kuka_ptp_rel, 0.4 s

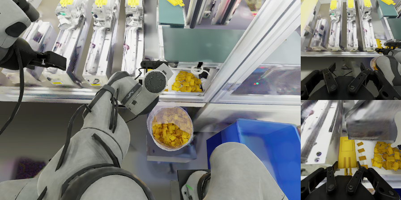R joints -70 -60 112 -138 111 157 -40, 510 -37 71, 58 -3 -82, -5 -100 0, 69. L joints 4 -63 5 -162 3 126 8, 349 290 381, 46 1 -89, -3 -100 -3, 88. Camera 49 0 719, 48 -3 -88, -2 -100 2

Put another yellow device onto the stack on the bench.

R: PTP_REL {A1 -0.71, A2 0.32, A3 0.50, A4 0.48, A5 -0.07, A6 0.52, A7 -0.13}
R: GRIP(55.1)
